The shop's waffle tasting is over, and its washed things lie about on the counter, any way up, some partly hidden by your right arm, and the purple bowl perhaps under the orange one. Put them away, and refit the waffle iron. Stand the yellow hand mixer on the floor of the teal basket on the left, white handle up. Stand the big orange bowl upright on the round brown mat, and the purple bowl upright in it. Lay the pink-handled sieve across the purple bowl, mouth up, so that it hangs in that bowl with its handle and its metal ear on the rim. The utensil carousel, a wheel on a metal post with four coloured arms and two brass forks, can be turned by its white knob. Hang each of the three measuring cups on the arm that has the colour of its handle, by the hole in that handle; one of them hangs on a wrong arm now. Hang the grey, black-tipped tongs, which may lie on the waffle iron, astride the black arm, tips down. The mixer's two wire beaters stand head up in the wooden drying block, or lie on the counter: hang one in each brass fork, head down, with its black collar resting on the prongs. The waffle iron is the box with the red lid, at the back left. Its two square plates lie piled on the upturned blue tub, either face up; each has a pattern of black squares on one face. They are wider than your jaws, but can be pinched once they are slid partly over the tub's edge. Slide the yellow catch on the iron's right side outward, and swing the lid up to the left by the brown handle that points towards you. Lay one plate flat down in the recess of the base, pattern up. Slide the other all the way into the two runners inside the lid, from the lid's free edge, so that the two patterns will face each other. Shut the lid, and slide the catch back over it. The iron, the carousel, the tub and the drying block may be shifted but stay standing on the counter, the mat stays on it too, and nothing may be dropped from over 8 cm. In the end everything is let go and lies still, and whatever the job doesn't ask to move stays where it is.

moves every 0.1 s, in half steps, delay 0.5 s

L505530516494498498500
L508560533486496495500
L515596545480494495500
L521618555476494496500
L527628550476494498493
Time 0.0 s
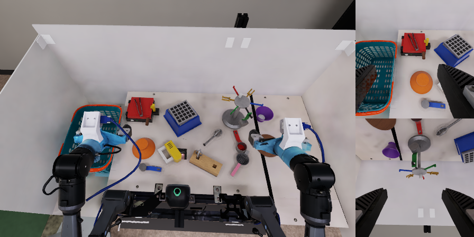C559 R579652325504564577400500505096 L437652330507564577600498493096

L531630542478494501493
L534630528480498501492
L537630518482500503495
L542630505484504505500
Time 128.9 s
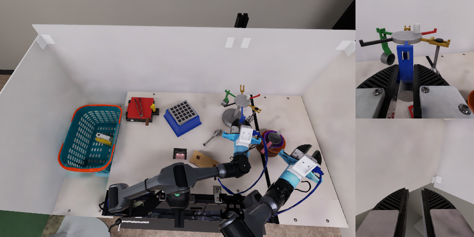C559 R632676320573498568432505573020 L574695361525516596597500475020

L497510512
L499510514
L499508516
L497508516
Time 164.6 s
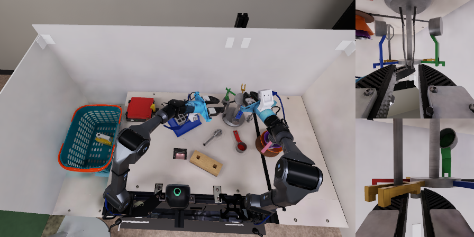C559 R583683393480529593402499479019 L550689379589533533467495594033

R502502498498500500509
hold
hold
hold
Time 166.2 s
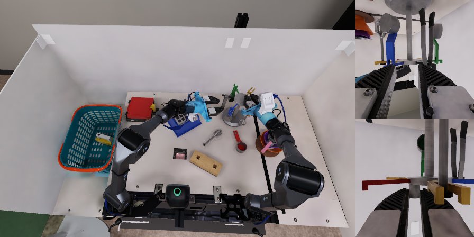C559 R582683389478529593402498478016 L550689379589533533467495594033

R487506487
R485506487
R481506491
R478506493
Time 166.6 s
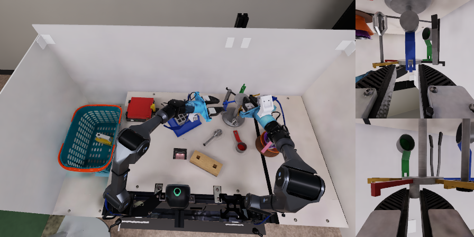C559 R580683385478529593403498477016 L550689379589533533467495594033

R480504495
R476504496
R474504500
R470504502
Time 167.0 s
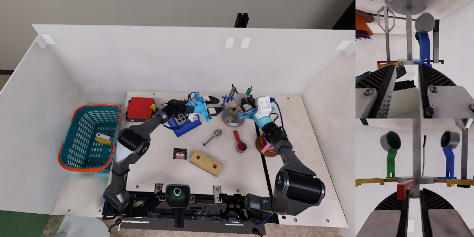C559 R578683384479529593402498478016 L550689379589533533467495594033

R470504506
R473504510
R479504509
R486504507
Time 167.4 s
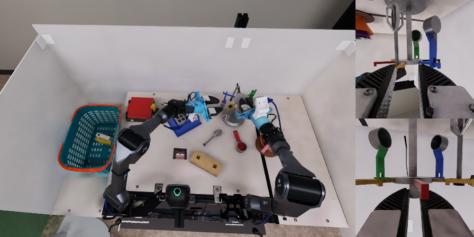C559 R576683384481530594402499480016 L550689379589533533467495594034

R490504505
R492504503
R492504503
R492504503
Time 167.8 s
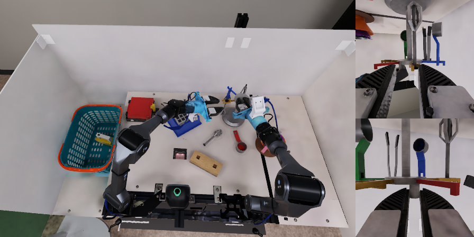C559 R572683384481530594402499480016 L550689379589533533467495594034

R492502503
R494502502
hold
hold
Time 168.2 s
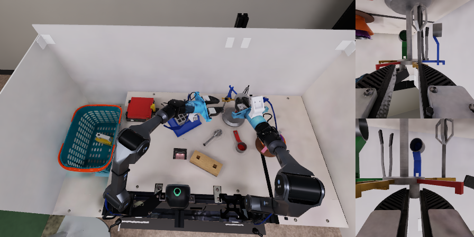C559 R572683385481530594402499480016 L550689379589533533467495594034

hold
hold
hold
hold
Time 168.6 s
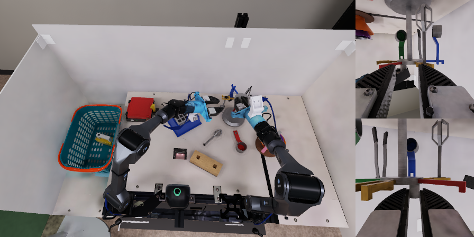C559 R571683385480530593402499480016 L550689379589533533467495594034

R500502498500500502518 L465502510
R500502500500500502518 L433504520500500502500
R502500498500502502510 L396504526
R506498498 L378504528504500504500
R511482477 L371504516504502504500
R519466455 L369506506
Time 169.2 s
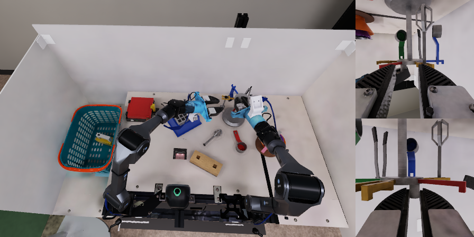C559 R571683385480530593402499480019 L550689379589533533467495594034

R504446466505502488500 L368504492
R489434489508502474500 L367504482
R455430517507498458500 L385504477
R428422536505494448500 L403502474500504500500
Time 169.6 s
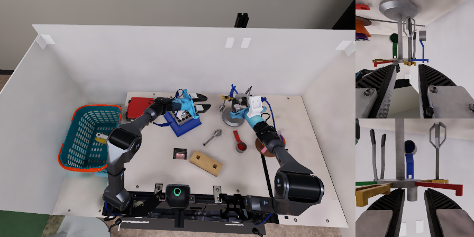C559 R570684385480531593402498479033 L533689384588533534465496594034

R410440528497490446500 L443502480
R407470514489486447500 L479504485
R420512499481484449500 L499504488
R433538490477480448500 L503504490
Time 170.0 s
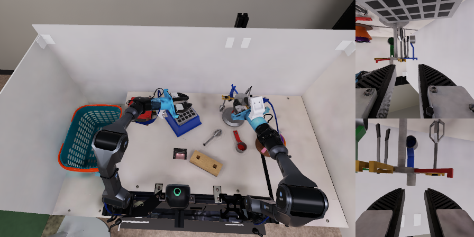C559 R569678381482532593402506479033 L509689384588533535465495594034

R449550485475480450500 L502504492
R459554483477478450500 L502504494
R465554482477476450500 L502504494
R469554480479474453500 L502504496
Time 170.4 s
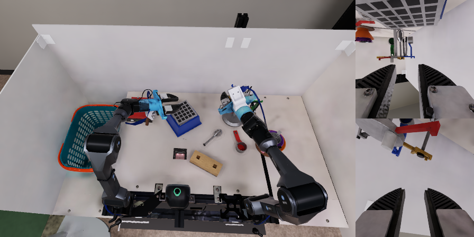C559 R553671384484538591411535470033 L499689382588532535465496593034

R473554478479472453500
R477554477479472455500
R482554475479472455500
R486554475479472455500
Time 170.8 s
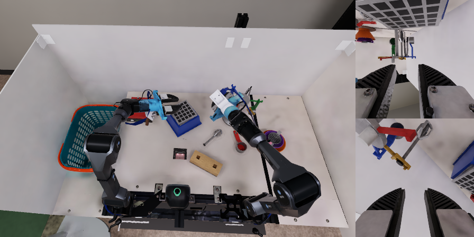C559 R544681381487556582429553453033 L499689382588532534466495594034

R490552473479470455500
R492552471479470457500
R494550470479468459500
R496548470477468458500
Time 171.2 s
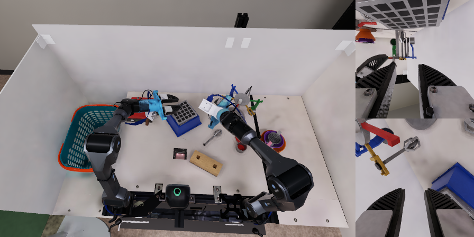C559 R540694375492571570458561433033 L500689381588532534466495594034

R498546468477466458500
R498544468477466458500
R500540466476466460500
R500538464474466462500
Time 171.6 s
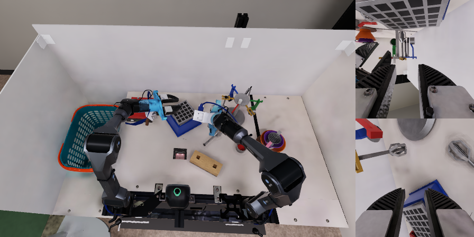C559 R539705369500581559488558419033 L500689381589532533466495594034

R502536462474464462500
R505534460472464462500
R505532460472464462500
R507530460470464464500
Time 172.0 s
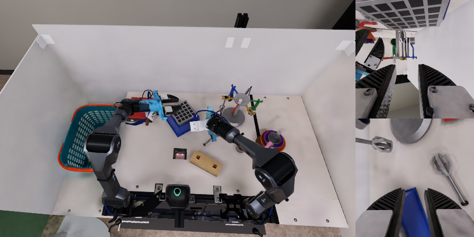C559 R539712363508587548515547413033 L500689381589532533466495594034

R507526460472466466500
R508522462472468470500
R505510478483480481500
R503502490493490492500
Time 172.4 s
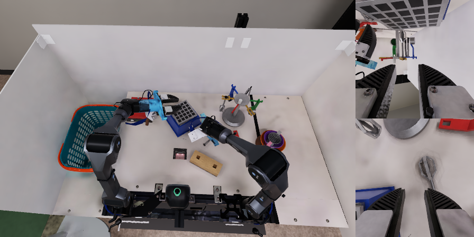C559 R540719356518591537542527413033 L500689381589532533466495594034

R500496500
R500494502
R500494502
R500494502
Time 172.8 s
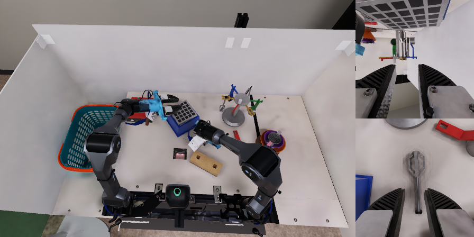C559 R542724349530592526563502422033 L500689381589532533466495594034

R500494502
R500496502
hold
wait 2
R508514506500502496500
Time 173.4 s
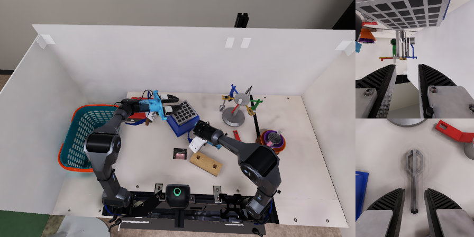C559 R542724349530592526563501423033 L500689381589532533466495594034

R517530511500504494500
R519540515500504494500
R519542517
R517536515
R515532511
R512522507
R512514503
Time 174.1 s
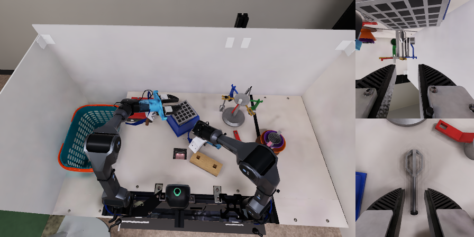C559 R543726349532591525563499422033 L500689381589532533466495594034

R510510503500500500467
R508510502500500500467
R508510502500500498481
R506510500500500498494
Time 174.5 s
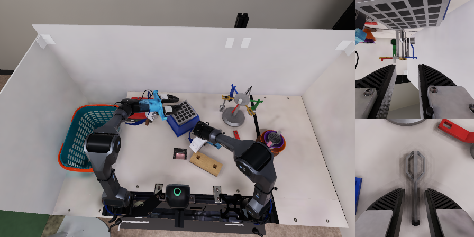C559 R544730351533591525563499422033 L500689381589532533466495594034

R506508500500500498494
R506508498500500498494
R506490498
R506470496
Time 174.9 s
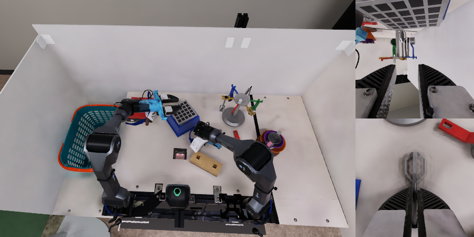C559 R545731351533591525562499422006 L500689381589532533466495594034

R504456496
R502442498
R498448500
R494462502
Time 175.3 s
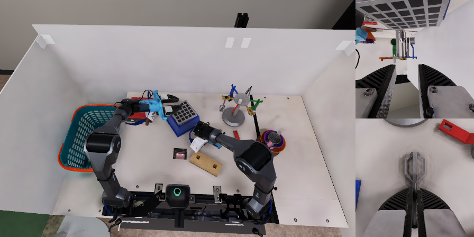C559 R545731352533591526562500422006 L500689381589532533466495594034

R492474501
R492480501
R492480501
R494482502
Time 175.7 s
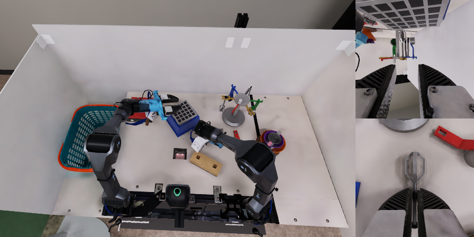C559 R547726351535590525563498422006 L500689381589532533466495594034

R496488502
R498496500
hold
hold
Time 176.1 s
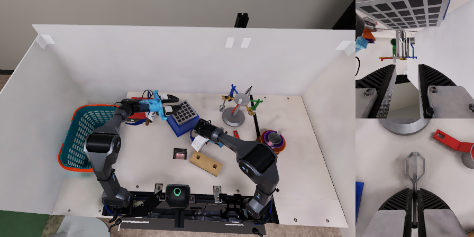C559 R546725351534590525563498422006 L500689381589532533466495594034

hold
R531488490508508506494 L510496499516508505500
R563474482513514511494 L522492497533514510500
R590470478523526519494 L530488498547520513500
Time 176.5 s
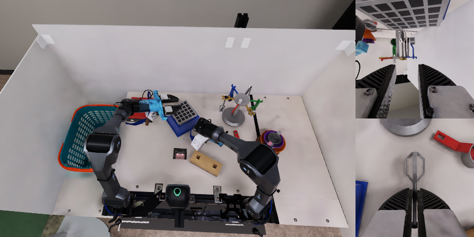C559 R546723351533591525562499422006 L500689381589532533466495594034

R601472480531534522494 L532484502553522515500
R593478490535536524494 L532482506555522516500
R578482499538536526494 L530482508555520516500
R562486506538534528494 L530484506557520516500
R554488509538534528494 L530486506557520516500
R545486511538534530494 L530488506557520516507
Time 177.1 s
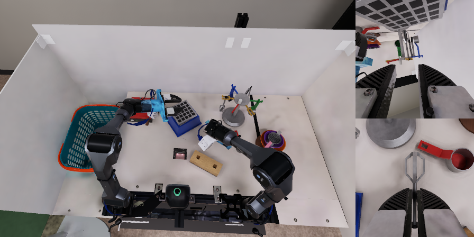C559 R556718347530591529554509416006 L503688380590532531476478594034

R539486512538534530494 L530486506557520516507
R533484514538532532494 L530486506557520516506
R529484516538532534494 L530486504559520514500
R523484515538530536494 L530486504559520514505
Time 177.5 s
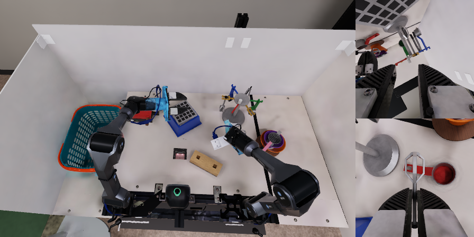C559 R570715346524587542528535411006 L509685379592529527493445583034

R517482515536528538494 L530486504559520514500
R511482513534526540494 L532484504557520512505
R507482512533526542494 L532484504559520512500
R503482508533524544494 L532484504559518512505
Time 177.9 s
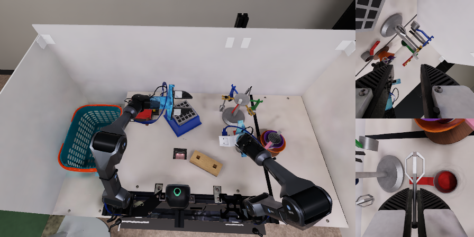C559 R576713348521582554505554416006 L514684378593528524506425566042

R502482506531522546494 L532484504559518512500
R496482504529520550494 L532484506560518510505
R492484501529518550494 L534486506560518510500
R486486499527516552494 L534488506560518510505
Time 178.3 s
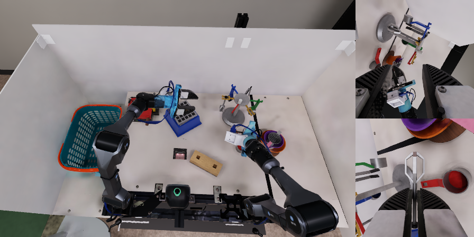C559 R580709350516574566478568430006 L520682377594527520518409538047

R482488495525516554494 L536486508560518508500
R478490495521514555494 L536486508562518508505
R476492494518512557494 L536488508562518508500
R474494494516512561494 L537488510562518508505
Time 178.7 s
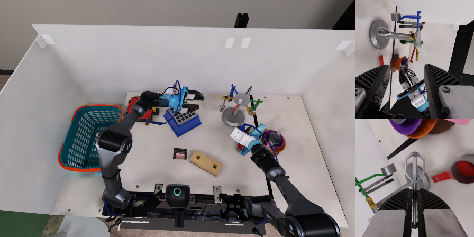C559 R581706351510564576451570447006 L525680377595526517526404505053

R472494494514510563494 L539488511560518506500
R470496496512506563494 L541490513560516506506
R470496498510502563494 L541492513560516506500
R483496511510502563494 L543494515562516506505
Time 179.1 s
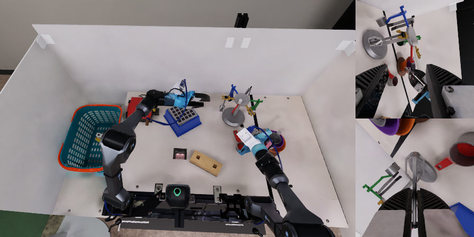C559 R581703351503556583428559463006 L531678376596525513528409471059

R494498524508500561494 L545496517562516504500
R521500541511502551494 L547500517562516504500
R543498555513504541494 L547502517560516504500
R541490555516502527494 L547502517558514502500
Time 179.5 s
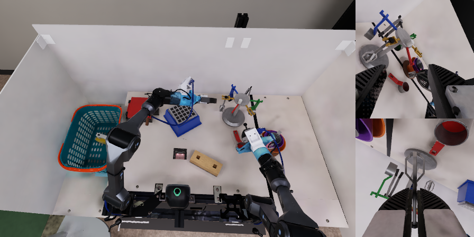C559 R579701350494547588410535475006 L538677377596525509525424440066

R531484550517502519494 L545502517556514502500
R512486531511500511494 L543502515556512502500
R501488518508498506494 L543502513554512501500
R495490510506498504494 L541500511552512499500
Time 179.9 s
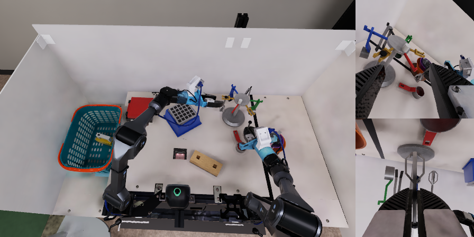C559 R582701355485541590402508480006 L546677378597524506518448416069

R494490506506498504494 L540500509548510499500
R492490505506498504494 L525500510532506500500
R492492505506496504494 L511496509518500499500
R492494503504496504494 L501492510508498499500
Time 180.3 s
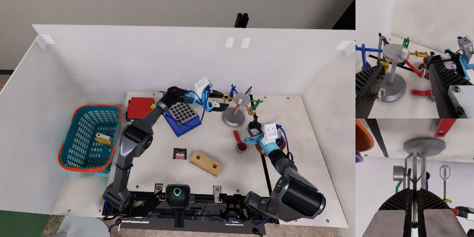C559 R588701361484535592401500483006 L554679379597524503509476403069

R494496502 L499492512
L499492512
L499492512
L499492510
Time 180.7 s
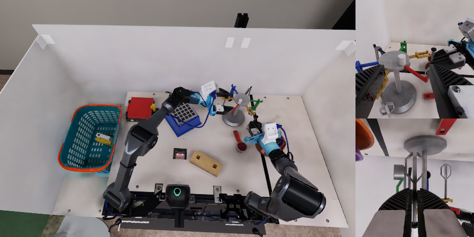C559 R588700362484534593401499483006 L560680379597524501501499400069

L498494508
L498496506
L498498504
hold
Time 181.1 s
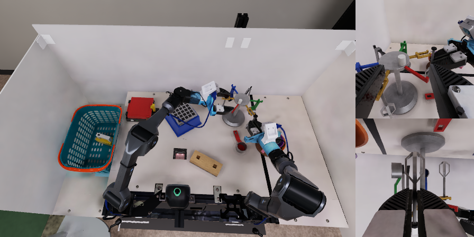C559 R587699362482532593402498482006 L560680379597524501501501400069

hold
hold
R498500504
R495498510
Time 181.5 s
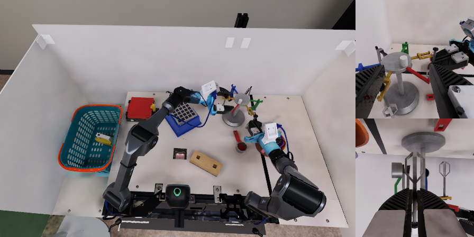C559 R587699362482532593402498482006 L560680380597523502502502400069

R493498512
R495500512
R499502512
R501504512
R499504514
R499504514
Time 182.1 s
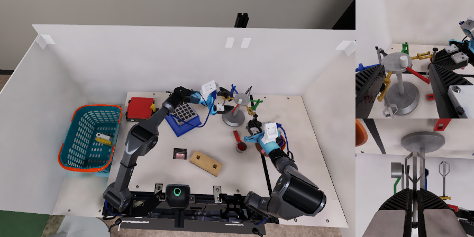C559 R587699363482532593402498481006 L560680380597523502502502400069

R497502518
R497502522
R499504516
R501506514
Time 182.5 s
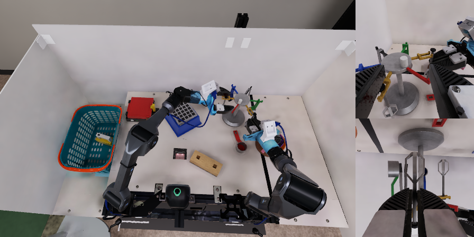C559 R586699364481532593402497481006 L560680380597523502502502400069

R499506514
R499506514
R501512510
R502518504
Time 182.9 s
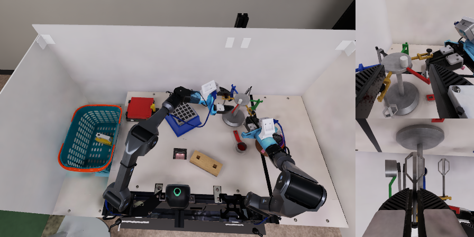C559 R584698367481532593402497481006 L560680380597523502502502400069

R502518502
R500512500
R500506498
R498504498
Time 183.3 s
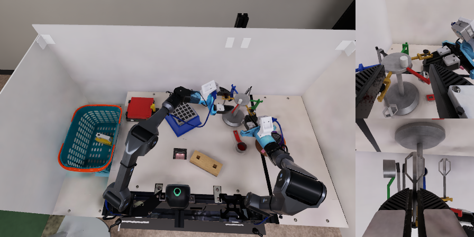C559 R584699370481532593402497481006 L560680380597523502502502400069

R498504496
R498506496
R498504496
R498504496
